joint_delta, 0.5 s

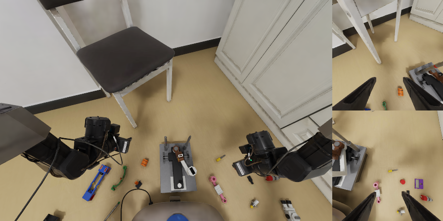R joints 13 120 -39 -28 -8 -8, 302 -271 254, 15 0 -99, 30 -95 5, 49. L joints -15 117 -43 -45 4 7, 404 221 310, 52 -15 -84, -29 -96 -1, 53. Camera 230 40 823, 51 0 -86, -1 -100 0

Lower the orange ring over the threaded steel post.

R517612465470493494499 L487607460466501509499
